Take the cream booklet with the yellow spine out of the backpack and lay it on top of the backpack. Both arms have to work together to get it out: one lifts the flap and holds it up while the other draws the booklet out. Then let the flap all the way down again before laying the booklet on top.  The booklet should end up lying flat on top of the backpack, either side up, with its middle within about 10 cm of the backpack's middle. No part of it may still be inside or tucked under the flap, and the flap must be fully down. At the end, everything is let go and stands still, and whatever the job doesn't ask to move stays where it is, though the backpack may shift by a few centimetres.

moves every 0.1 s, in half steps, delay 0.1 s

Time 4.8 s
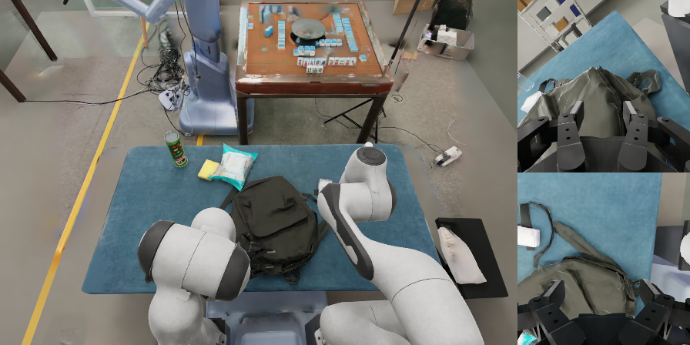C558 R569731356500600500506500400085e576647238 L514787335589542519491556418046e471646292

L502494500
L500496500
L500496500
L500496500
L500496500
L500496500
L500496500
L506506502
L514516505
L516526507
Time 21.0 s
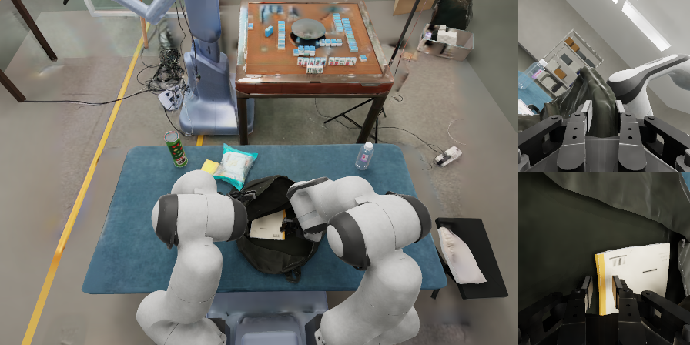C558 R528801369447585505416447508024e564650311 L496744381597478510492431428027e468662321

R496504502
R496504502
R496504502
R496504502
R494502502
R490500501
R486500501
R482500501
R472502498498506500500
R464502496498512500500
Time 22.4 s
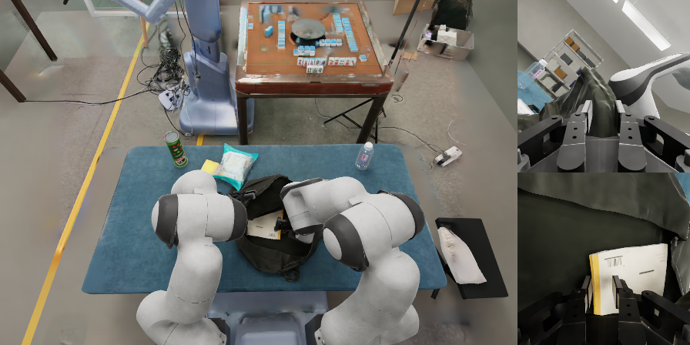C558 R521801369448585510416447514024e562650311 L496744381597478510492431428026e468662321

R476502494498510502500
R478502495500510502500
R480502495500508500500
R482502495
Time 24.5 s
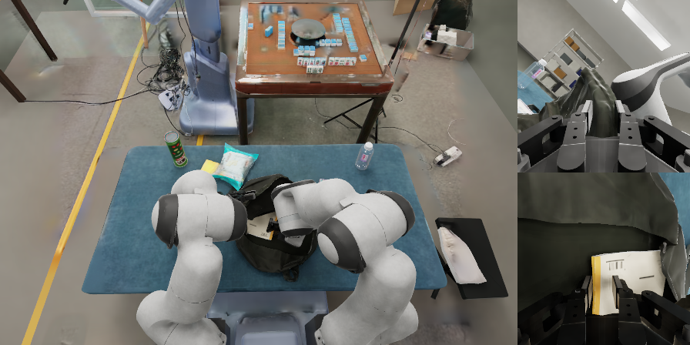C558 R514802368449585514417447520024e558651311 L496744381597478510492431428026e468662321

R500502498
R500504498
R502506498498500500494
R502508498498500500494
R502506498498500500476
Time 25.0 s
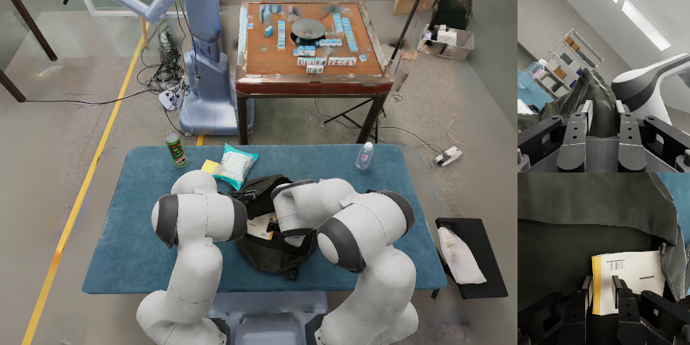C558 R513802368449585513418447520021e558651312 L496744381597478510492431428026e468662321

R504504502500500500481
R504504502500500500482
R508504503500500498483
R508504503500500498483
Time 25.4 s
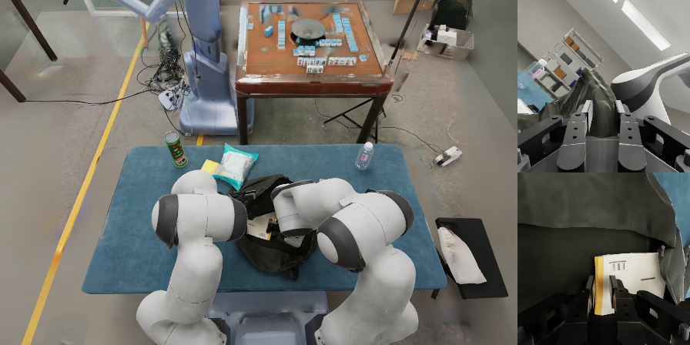C558 R512802368448584513418446520017e558651312 L496744381597478510492431428026e468662321

R508504503
R508504503
R508504503
R508504503
R508504503
R508504503
R508504503
R508504503
R508504503
R508504503
R508504503
R508504503
R508504503
R508504503
R508504503
R508504503
R508504503
R512500501502500506490
R516494499503500516490
R522490495502500524490
R529484492504500530490
R541482487506500524490
R551480483507502516485
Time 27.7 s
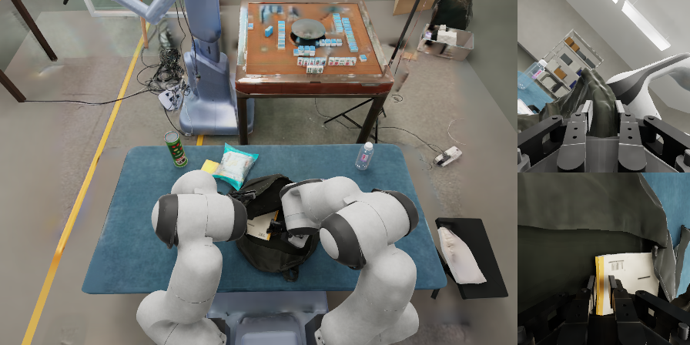C558 R512802367438578512425437521014e561651313 L496744382597478510492431428026e468662321

R562478478507502510487
R566472476508502506487
R572464473506502506487
R576454469502502506490
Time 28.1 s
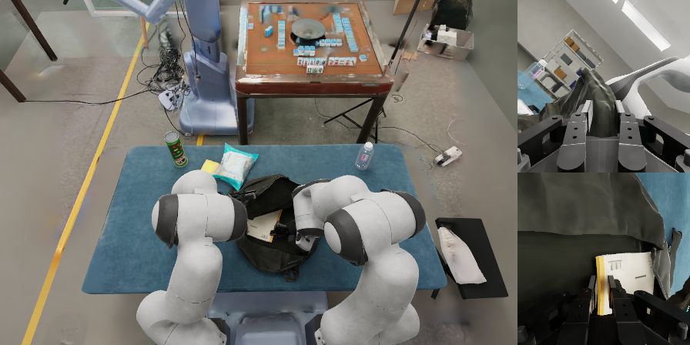C558 R516802365432573512430432521012e564651314 L496744382597478510492431428026e468662321

R580440465495502514490
R580426465491502521490
R576416469486506525490
R572414471484506525490
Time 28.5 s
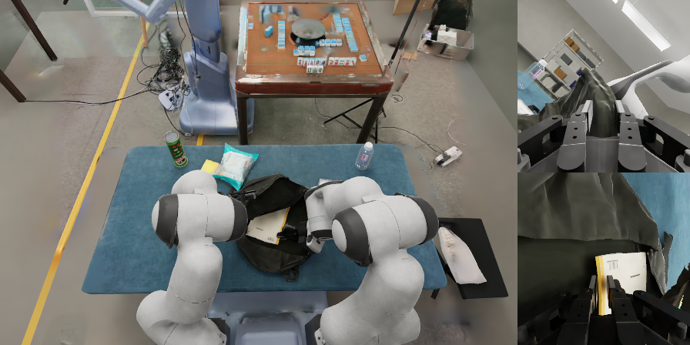C558 R523798362426567508436427524011e568649311 L496744382597478510492431428026e468662321

R556430476489506517490
R539448480495504508490
R525460484
R517466483
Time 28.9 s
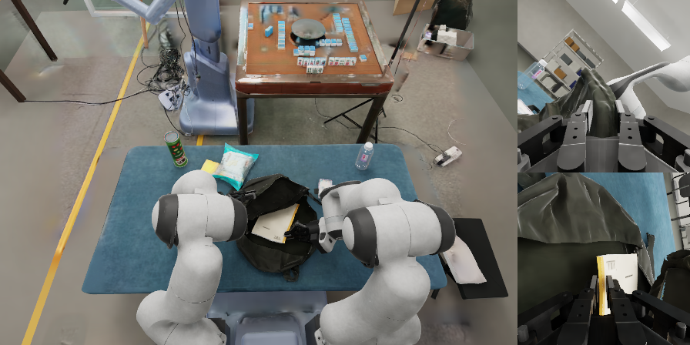C558 R529793360420560506444423531009e573647308 L496744382597478510492431428026e468662321

R517468485
R517468485
R517470487
R514472495
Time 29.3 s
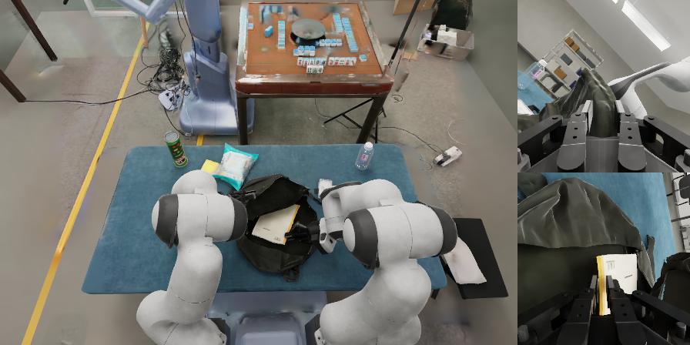C558 R530792358421560505444424532009e573647307 L496744382597478510492431428026e468662321

R510476503
R505482510506502500491
R501488514
R499496512
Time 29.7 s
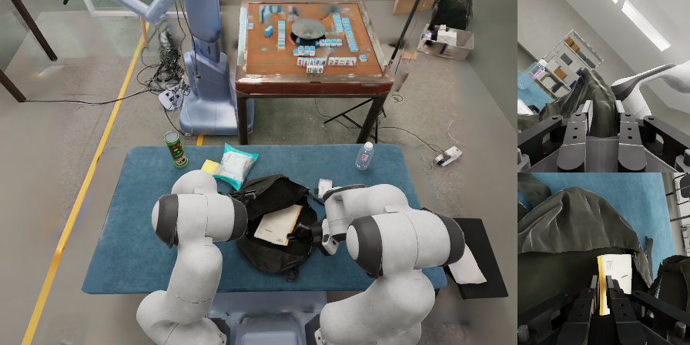C558 R531789357421561506444423531008e573645302 L496744382597478510492431428026e468662321

R497502508
R498504506
R498504506
R498504506
R498504506
R498504506
R500504506
R500504506
R500506506
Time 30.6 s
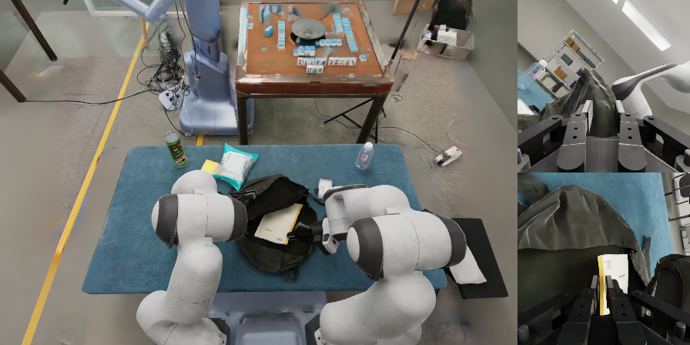C558 R531788358421561507444423530008e573644301 L496744382597478511492431428026e468662321

R500506504
R500506502
R500506502
R500506502
R496498498497502514492
R494490494494506526492
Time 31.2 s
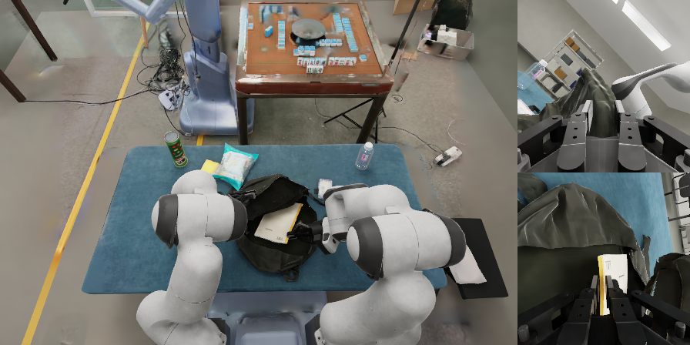C558 R531788358420560507444423530008e574645302 L496744382597478511492431428026e468662321

R495478488492508538492
R499472482489510543492
R502462470487504547493
R503454456485498549493
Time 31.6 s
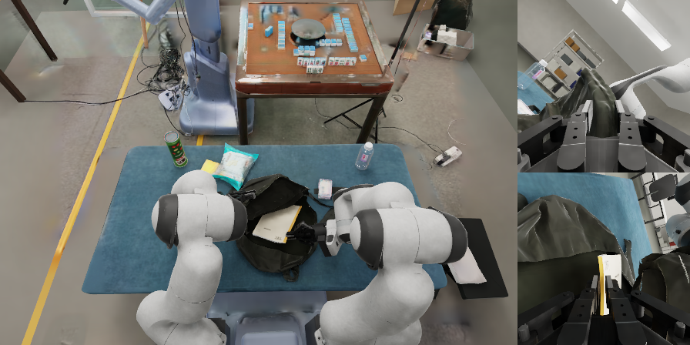C558 R530784357411544508461415537007e577646306 L496744382597478511492431428026e468662321

R520450445485482541493
R536446442488472533493
R561450454495464518493
R576454467499460508493
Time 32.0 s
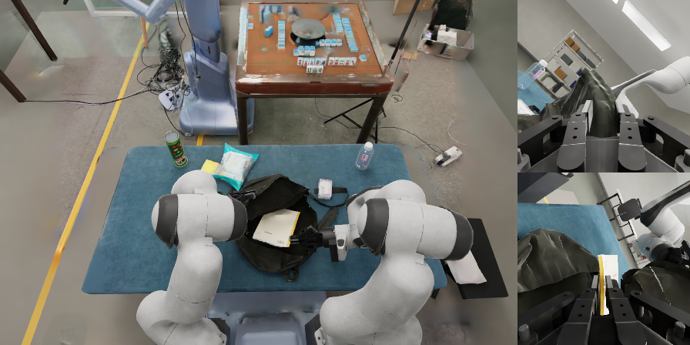C558 R533777350403524500478411540007e582649310 L496744382597478511492431428026e468662321

R568464478502464502493
R572472495510470499493
R576480503518474497493
R584484507524474496493
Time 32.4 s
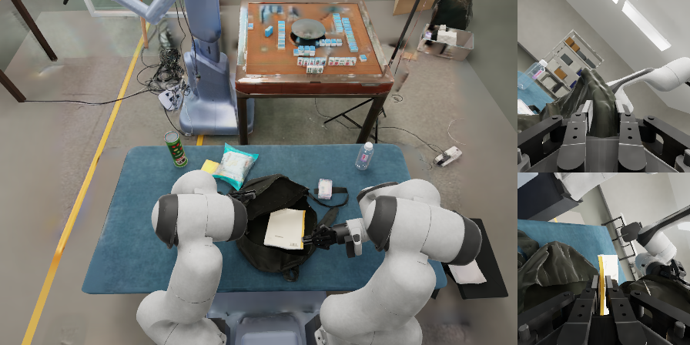C558 R544773348403523487474410534007e586649310 L496744382597478511492431428026e468662321

R592484508526478498493
R596482510526480498493
R598480510526484500493
R574482507522486499493
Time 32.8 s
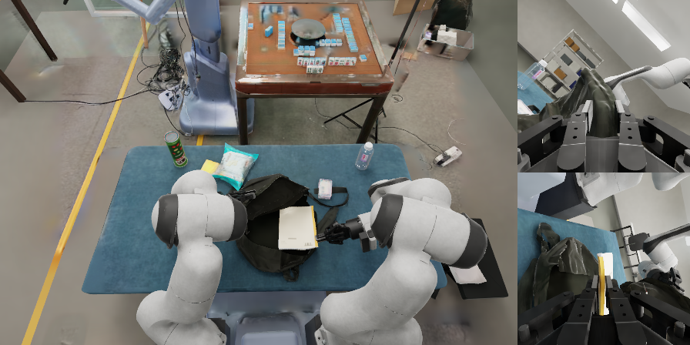C558 R558772350406527482469407521007e589650310 L496744382597477511492431428026e468662321

R574480505518488499493
R576480501518490497493
R586478500518490497493
R572480497514492497493
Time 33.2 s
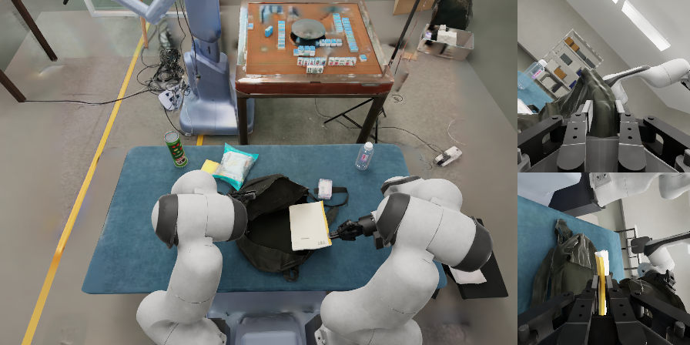C558 R570770351406530482468406511007e592651310 L496744381597478510492431428026e468662321

R576482499512492497493
R578484499510492497493
R586484502512490495493
R570488500508492497493
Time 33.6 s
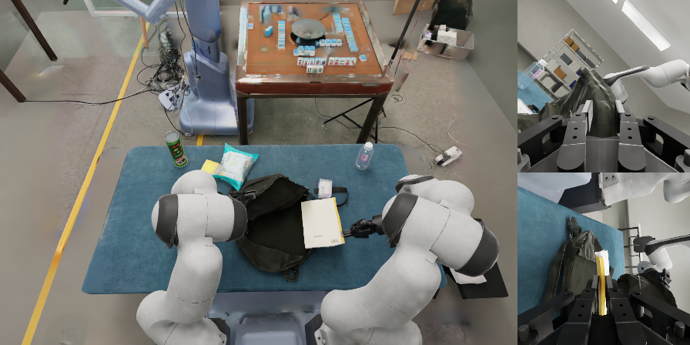C558 R582768353407533484466406505007e595651309 L496744381597478510492431428026e468662321

R572488507508494497493
R571490511508494497493
R573490513508494495493
R569490512506492494493
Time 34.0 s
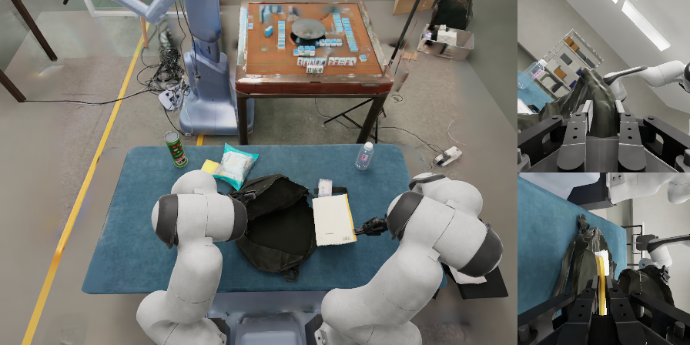C558 R593767355407535487464407502007e599653310 L496744381597478510492431428026e468662321

R559490512506492496493
R550490509504492496493
R540490507504494498493
R532490502502494498493
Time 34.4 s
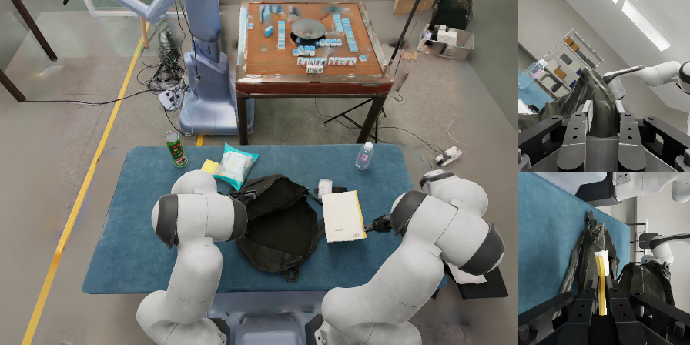C558 R602767358408537488462407499007e602655312 L496744381597478510492431428026e468662321

R526490500502492498493
R522488499502492498493
R520488499502492498493
R520488497502494498493
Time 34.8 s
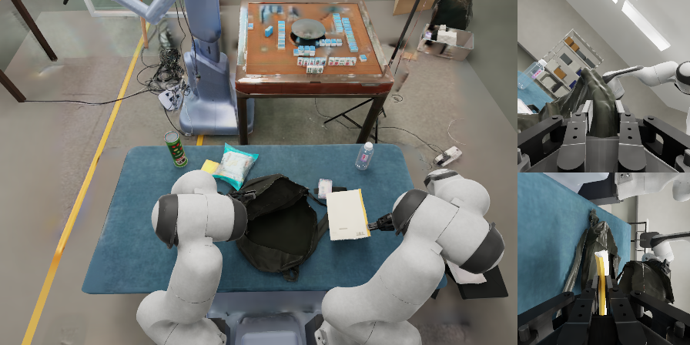C558 R605767359408538489462407499007e603656313 L496744381597478510492431428026e468662321

R520488497502494498493
R514488495502494498493
R508488493502492498493
R505488492502492498493
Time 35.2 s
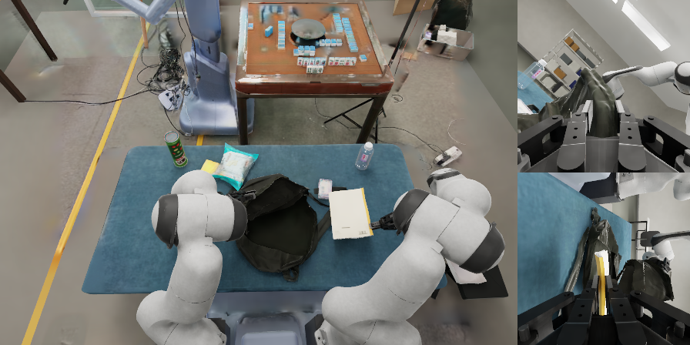C558 R608767360408538490462408498007e604657314 L496744381597478510492431428026e468662321

R501488492502492498493
R501488492500492498493
R501488492500492498493
R500488494500494498493
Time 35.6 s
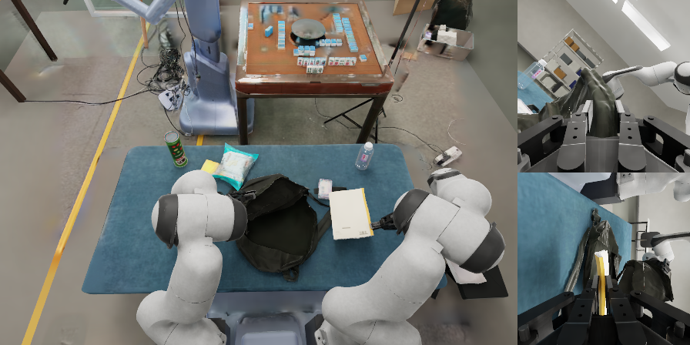C558 R608767360408538489462408498007e604657314 L496744381597478510492431428026e468662321

R498492496
R498494498
R496494498
R494494500
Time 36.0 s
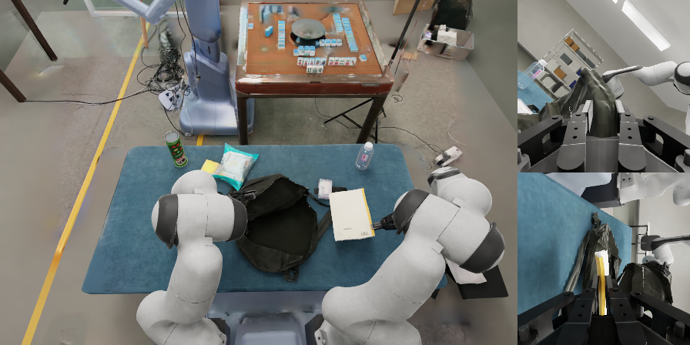C558 R609766359409539487462408497007e604657314 L496744381597478510492431428026e468662321

R494496500
R496496500
R496496500
R496496500
R496498498
R496500498
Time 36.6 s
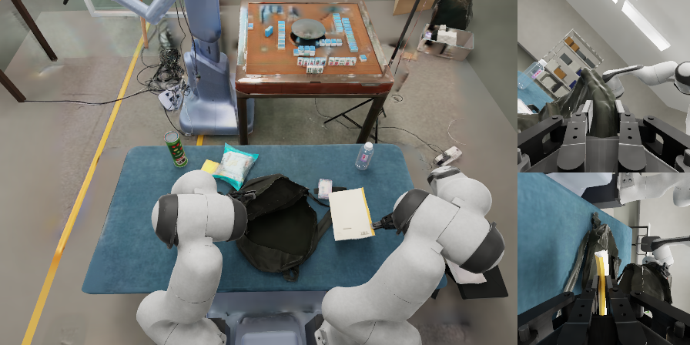C558 R608766359409539487461408496007e604657314 L496744381597478510492431428026e468662321

R496502496
R496502496
hold
hold
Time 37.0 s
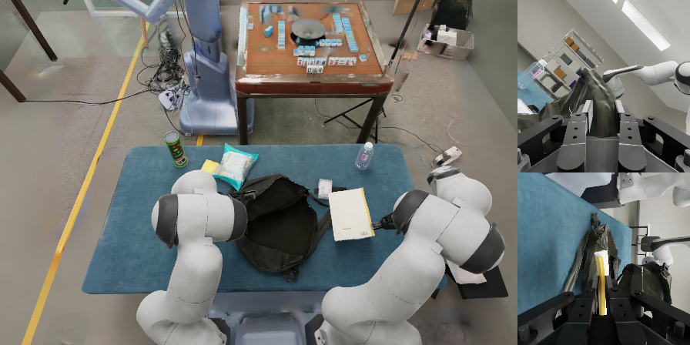C558 R608765359409539487462408496007e604657313 L496744381597478510492431428026e468662321

hold
hold
R504502502
hold
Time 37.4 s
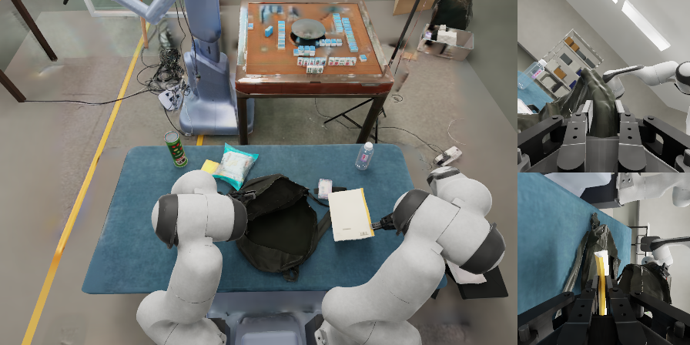C558 R608765359409539487462408496007e604656313 L496744381597478510492431428026e468662321

hold
hold
hold
L510518477508500505490
L519536455516502507490
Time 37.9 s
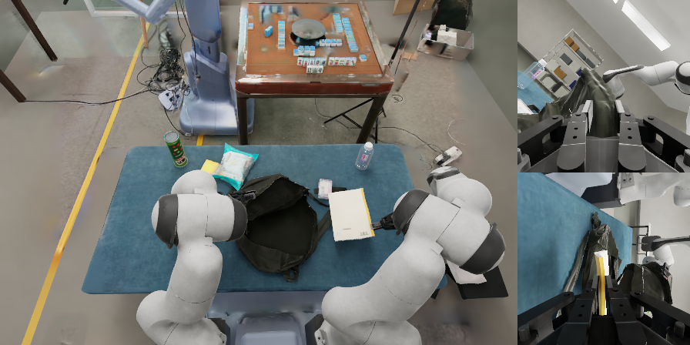C558 R608766359409539487461408496007e603656313 L496744381597478510492431428026e468662321

L524544443520502507490
L531556426525504510490
L535562418529504512490
L537560420529504512490
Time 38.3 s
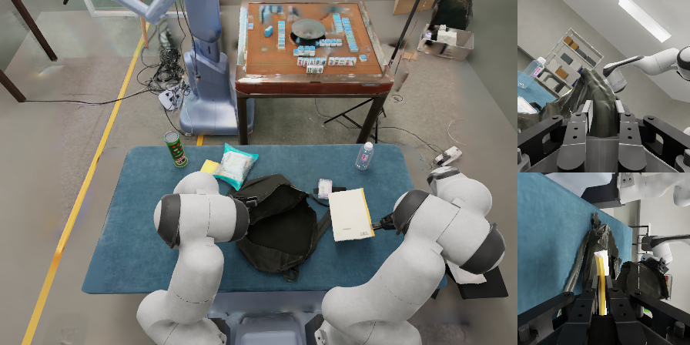C558 R608766359409539487461408497007e603656313 L498749375598480509494438422026e469662321

L537558420533504514490
L539554420539504519490e515490483
L539550420545504521490e512480473
L539544422547502523490
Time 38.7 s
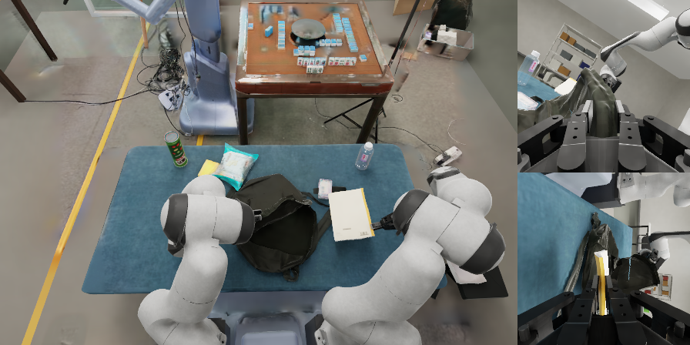C558 R608766359409539487461408497007e603656313 L502758365599486505498452412026e473663320

L541536426547502523490
L541530428547502523490
L536530434549500523490
L532530438549500523490
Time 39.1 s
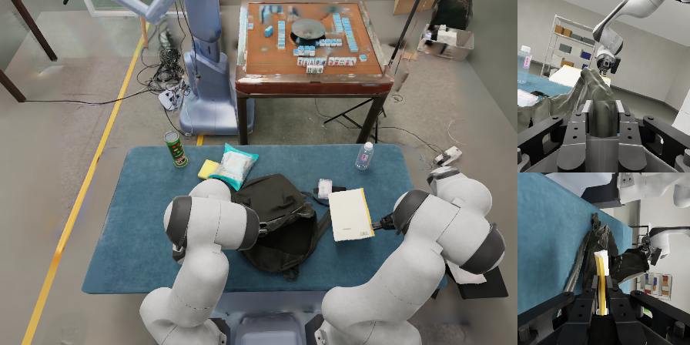C558 R608766359409539487461408497007e603656313 L507765356600494503501469405025e475662317

L530528442549498521490
L532528444549496521490
L533528450549494519490e487460449
L533530452549494519490e487464451
